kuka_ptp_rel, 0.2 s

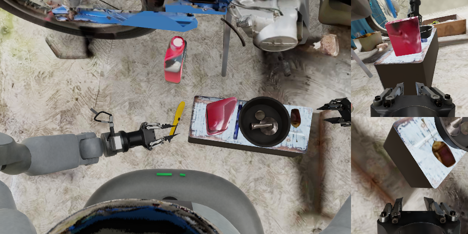R joints 12 51 -146 37 1 47 31, 437 -482 92, 13 41 -90, 65 65 39, 44. L joints 26 -54 78 -60 -30 -42 -4, 349 4 85, 33 -88 -33, -94 -27 -21, 25. Camera 115 -12 1264, 23 2 -97, 7 -100 0

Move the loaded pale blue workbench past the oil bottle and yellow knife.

R: PTP_REL {A1 1.82, A2 1.65, A3 -0.51, A4 0.98, A5 0.87, A6 -0.23, A7 -4.36}
R: GRIP(45.1)
L: PTP_REL {A1 1.74, A2 1.16, A3 -2.90, A4 -2.26, A5 -7.10, A6 2.46, A7 5.76}
L: GRIP(25.0)
